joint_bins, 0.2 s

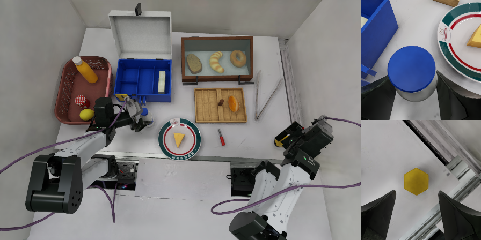R joints -39 31 24 -36 3 4, 149 -435 107, 51 -50 -70, -70 -72 0, 66. L joints -2 67 12 19 57 31, 235 171 78, 42 -84 -35, -89 -45 0, 52. Camera -26 25 839, 31 0 -95, 5 -100 2

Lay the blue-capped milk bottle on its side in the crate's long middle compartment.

128 128 128 128 128 128 195 129 126 131 118 130 130 33
